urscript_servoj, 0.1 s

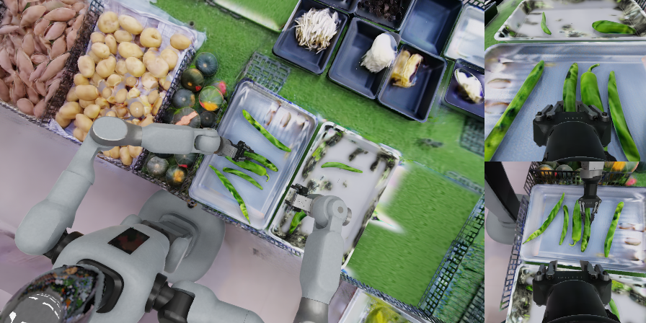R joints -111 -23 57 90 33 4 -68, 424 -401 184, 2 30 -95, 99 10 5, 51. L joints -2 -81 79 -65 -55 19 16, 514 -214 -21, 17 -63 -76, -98 -5 -17, 26. Camera 392 -215 1354, 6 2 -100, 44 -90 0
servoj([-1.9431, -0.4027, 0.9932, 1.5721, 0.5792, 0.0651, -1.1785]) # right
rq_move(128) # right
servoj([-0.0391, -1.4093, 1.3755, -1.1313, -0.9549, 0.3304, 0.2866]) # left
rq_move(189) # left

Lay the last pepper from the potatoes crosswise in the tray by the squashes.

rq_move(126) # right
servoj([-0.0386, -1.4081, 1.3752, -1.1351, -0.9548, 0.3319, 0.2843]) # left
rq_move(155) # left
